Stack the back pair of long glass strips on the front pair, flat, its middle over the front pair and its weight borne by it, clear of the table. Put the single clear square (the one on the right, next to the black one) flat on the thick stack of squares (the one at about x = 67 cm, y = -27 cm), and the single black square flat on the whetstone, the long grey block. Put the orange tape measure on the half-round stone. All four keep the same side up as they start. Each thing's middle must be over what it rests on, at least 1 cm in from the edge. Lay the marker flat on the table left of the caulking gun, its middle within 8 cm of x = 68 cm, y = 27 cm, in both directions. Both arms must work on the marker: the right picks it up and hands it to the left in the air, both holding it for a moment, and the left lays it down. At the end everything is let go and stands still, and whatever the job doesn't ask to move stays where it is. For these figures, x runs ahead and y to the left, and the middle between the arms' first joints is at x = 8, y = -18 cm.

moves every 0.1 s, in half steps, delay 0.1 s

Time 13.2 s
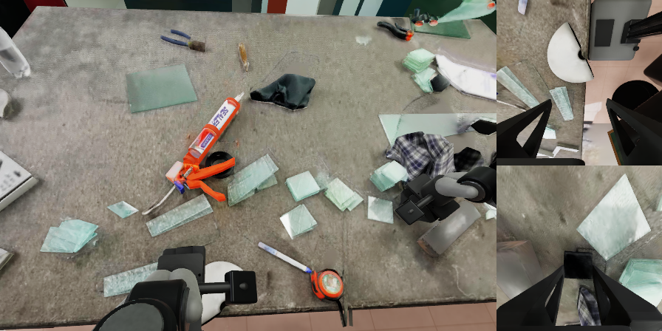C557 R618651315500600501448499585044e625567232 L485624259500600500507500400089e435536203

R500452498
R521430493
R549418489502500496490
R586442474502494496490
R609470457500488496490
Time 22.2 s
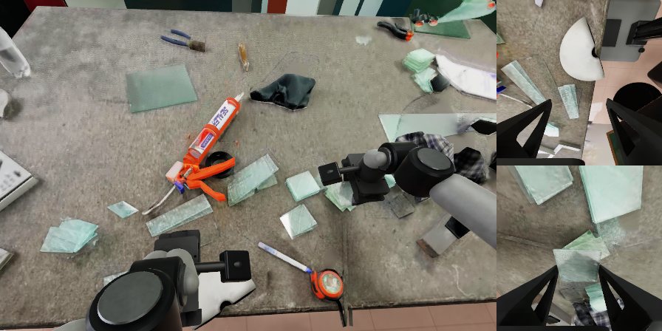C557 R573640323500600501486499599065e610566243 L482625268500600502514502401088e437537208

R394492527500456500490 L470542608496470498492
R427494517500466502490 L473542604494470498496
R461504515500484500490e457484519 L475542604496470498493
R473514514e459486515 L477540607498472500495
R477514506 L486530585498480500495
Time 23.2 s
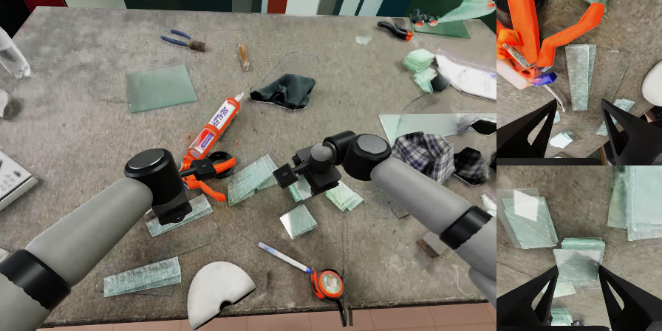C557 R551645329499600501459499591065e591567251 L468638307501600500550500414072e451556230

L506500500
L506500500
L506498500
L502498502
hold
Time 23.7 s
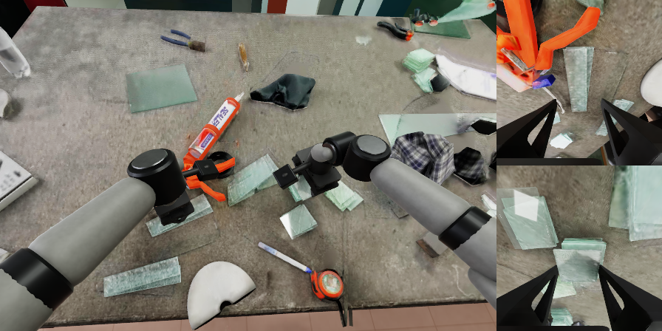C557 R551645329499600501459499591065e591567251 L469638307501600500549499413072e452556231

hold
hold
hold
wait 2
R500500500500500500518
R500500500500500500518
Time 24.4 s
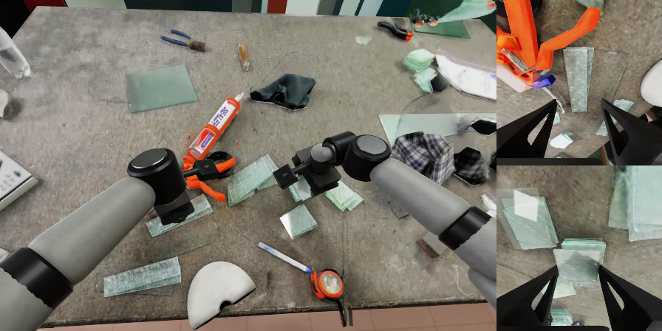C557 R551645329499600501459499591065e591567251 L469638307501600500549499413072e452555231

R500500500500500500516
hold
hold
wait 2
R496474496 L502516500500502500492
R495446490 L502532498500502500492
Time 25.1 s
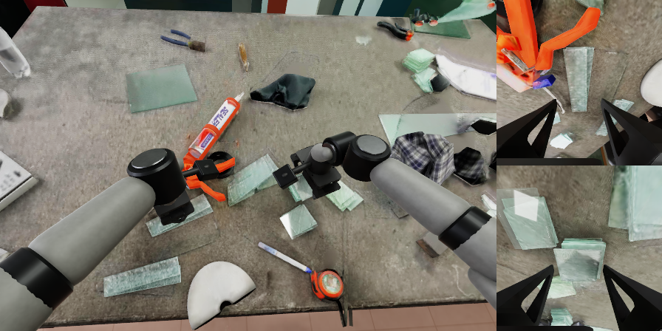C557 R550644329499600501458499591080e591566251 L469639307501600500549500413070e452556231

R493448485500480498500 L502538496500502500492
R499466482502460494500 L500536496
R496490470500448494500 L498530500
R492500465498446494500 L498528502
R496500474498458496500e506478500 L498526502
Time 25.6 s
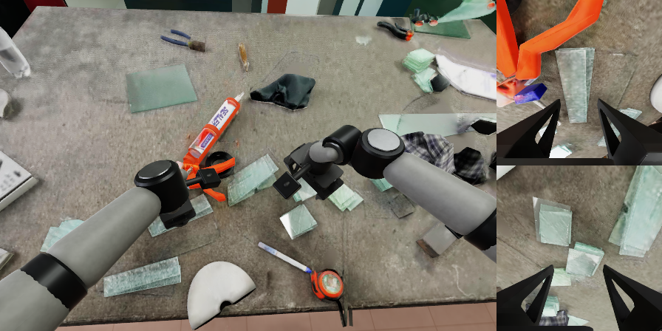C557 R547636323501600501433500574080e597562250 L470647306502600500548499412060e453560231

R495496484500470496500e502478502 L498524502
R498492498502486498500 L498516504
R506496504 L498512504
R506500502 L498504504
R506502502 L498502504
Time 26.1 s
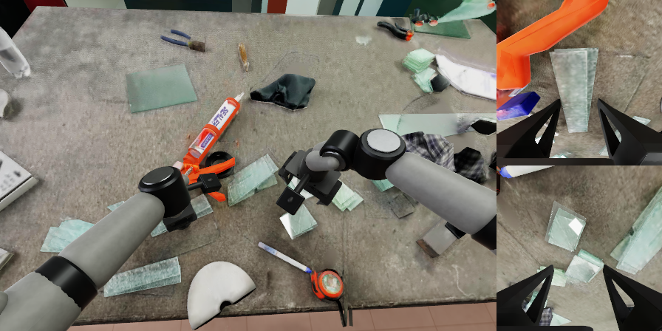C557 R545636320503600501421502561080e597559250 L470651306502600500548499412060e454563232

R506502502 L498500504
R504500502 L498500504
L496498502
L496498502
L496500502
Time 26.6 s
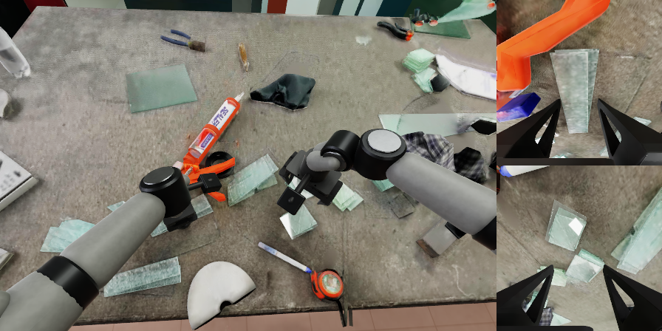C557 R545636320503600501421502561080e597559250 L470651307502600500548499412060e455563232

L494500500
hold
hold
L496500500500500502460
L498500500500500502460
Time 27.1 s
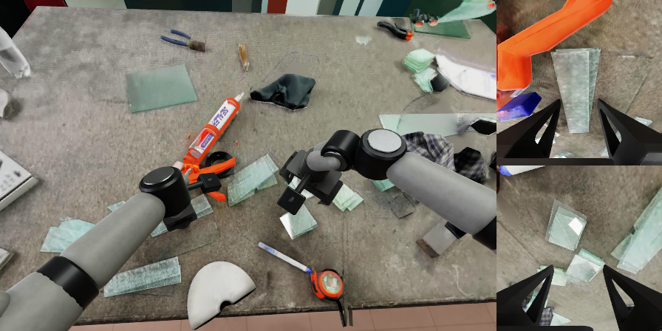C557 R546636320503600501421502561080e597559250 L470651307501600500548499412053e455563232

L500500498500500500460
L500500500500500500460
L496502498500500500460
R495500492500488500500 L489498491
R491502483500478500500 L477494482
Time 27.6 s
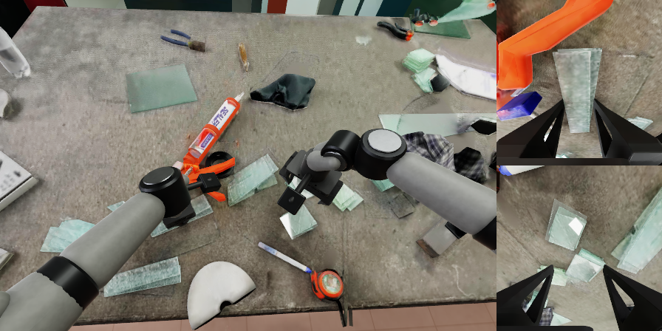C557 R546636320503600501420502560080e597559250 L469651307501600500548500412046e454562231

R488502473500462498494 L471480478
R482500467500450496494 L475470478
R476496466500446496490 L478452470
R474496466500446498494 L479440462500502500490
R472498464500446498492 L471458430500514502490
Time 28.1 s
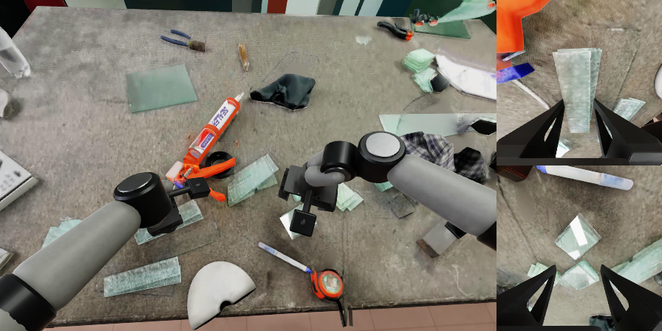C557 R544637312506600502403505525071e598558250 L464645300502600500546499411046e447557225

R471498462500446496495 L461482403500526502490
R469498462500446496492 L458500387498530500490
R466496464500444498494 L455500391498526500490
R469496462500444498492 L468502420500516500490
R471498462500446498495 L478508444500510500490
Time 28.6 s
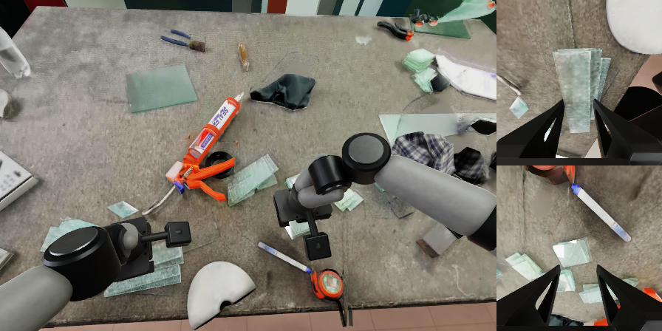C557 R538638302508599506404510472057e595557251 L455642275500600499526499403046e436544208

R471498462500446498492 L492520473
R471498462500444498494 L503532488
R469500458500444498491 L504530498
R467502458498446500494 L506524502
R467504458498446500492 L508516505
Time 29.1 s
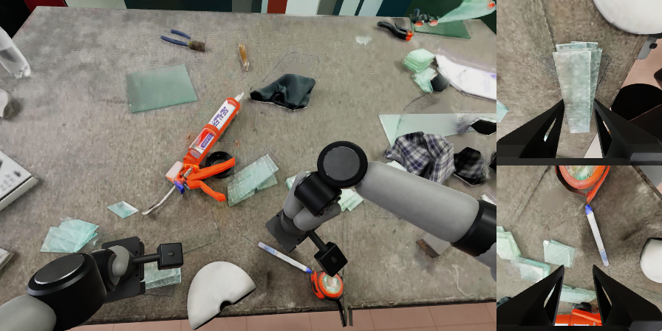C557 R534637294509599510426513434044e592559252 L454647271500600499524499403046e434544204

R469502460498448500495e488524497 L508512505
R470502464498460500495e490514497 L508506505
R480500475500470500500 L508502505
R485496491502484502500 L508500505
R487502489e498500500 L508498505
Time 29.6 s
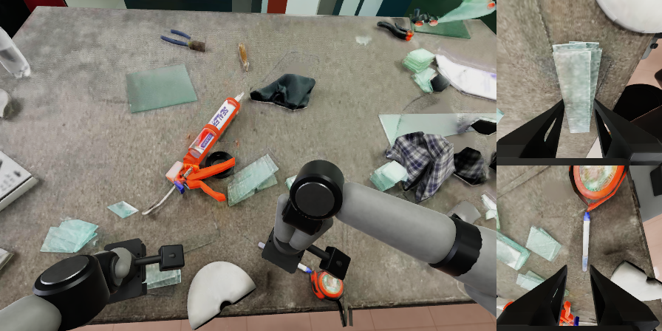C557 R530638288507599513455515412036e590564251 L454649271501600499524499403046e434545205

R490500493e498490502 L506500504
R494496502 L504500502
R494494506
R494496504
hold
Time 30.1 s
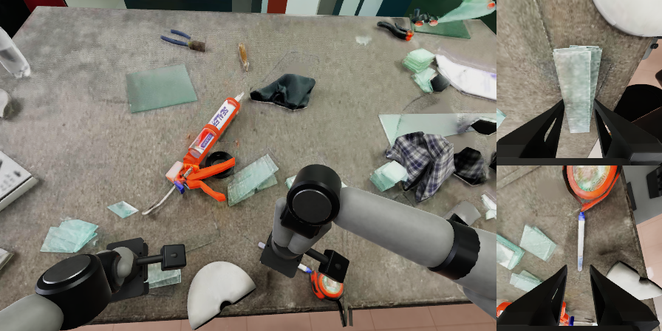C557 R529638286506599511457513411036e590565251 L455649271501600499523499403046e435545205

hold
L500500500500500500518
L500500500500500500518
L500500500500500500516
hold
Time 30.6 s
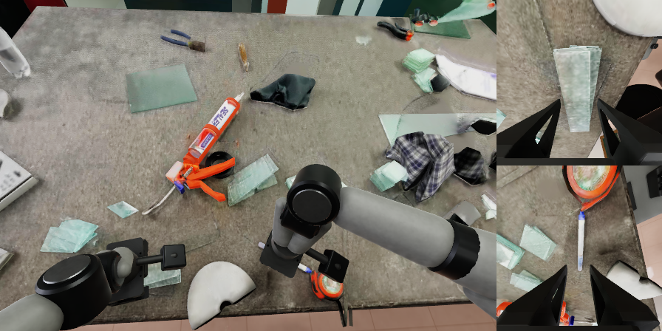C557 R529638286506599511456513411036e590565251 L455649271501600499523499403061e434545205

hold
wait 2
R500518504 L500476500
R497534508500504500500 L500450500
R496550498e484506499 L498430502504504500500
R496554494e484490503 L498426500508506501500
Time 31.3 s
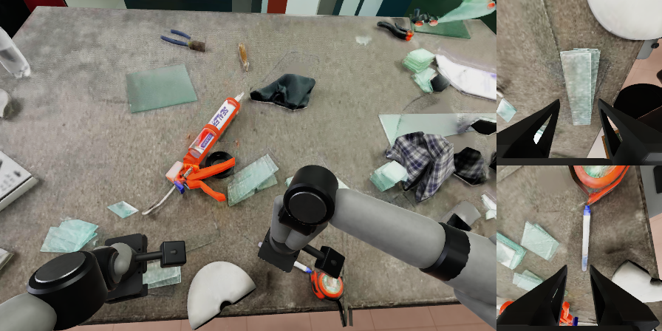C557 R528642288506599513454514412036e589567251 L455643273501600502521502402062e434542203

R498536500 L498444496518520497494
R498518506 L502460496526532496494
R498514500 L496468496532536498490
R502514496e489472507 L498466498532536498494
R502512496e487464507 L500462500532534498492
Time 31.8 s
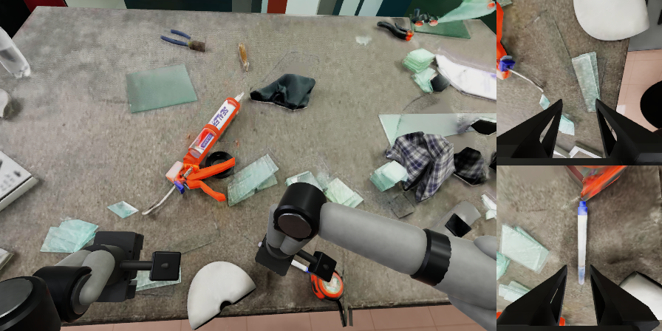C557 R528650288506599512454514412036e586566251 L457630275507597523497524403052e433531194

R502504500 L498464500530532498495
L498472498522526500494
R501504492 L496480500516518501500
R500504494e494486502 L498492496508508501500
R500504494e494486502 L496498494
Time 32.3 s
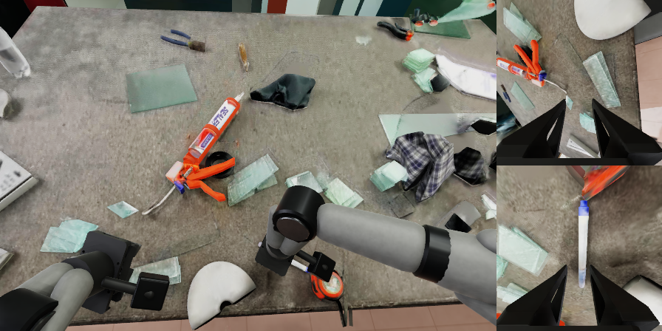C557 R528650289506599513454514412036e585562252 L458623277516590541475544414042e434526187

R500500500500500500500 L500500500
R500500500 L500500500
hold
hold
hold
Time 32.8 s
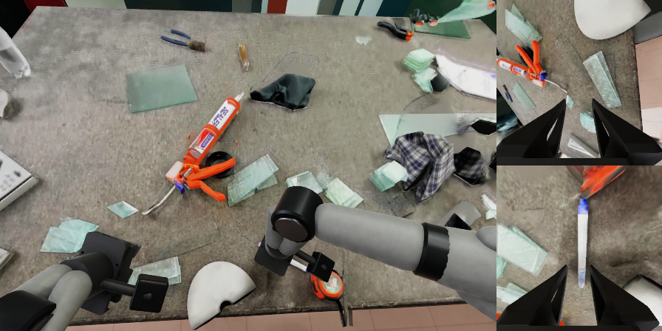C557 R528651289506599513454515412036e584561252 L458623276516589542474545414042e434525187

Re506508498
Re506508498
hold
R502504494500500500464
R500502496500500502464
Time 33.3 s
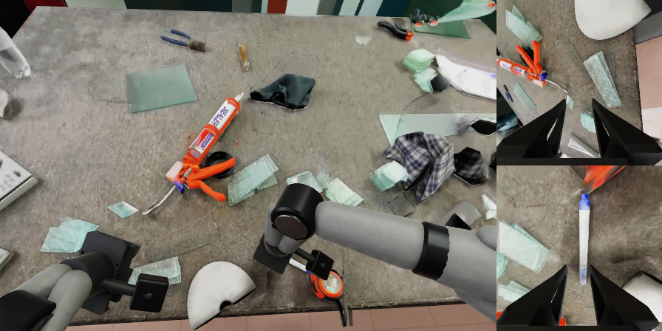C557 R527650290506599513454515412028e584561252 L458622277516589542474545414042e434525187

R502502498500500500479
R502502500500500500491
R500502500500500500491
R500502500500500500491
R494478504
R487452507
